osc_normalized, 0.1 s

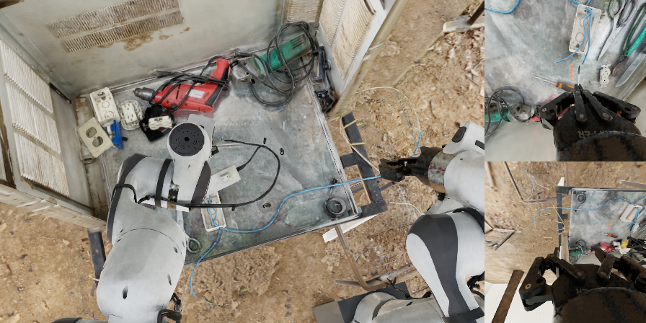R 345 -358 394, 45 1 -89, -3 100 0, 88. L 530 71 144, 16 1 -99, -21 98 -3, 4. Camera 178 42 1255, 28 -8 -96, -27 -96 0

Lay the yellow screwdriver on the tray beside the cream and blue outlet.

[0.000, 0.000, 0.000, 0.000, 0.000, 0.000, -1.00, 0.002, 0.122, -0.111, 0.011, 0.000, 0.005, 1.00]
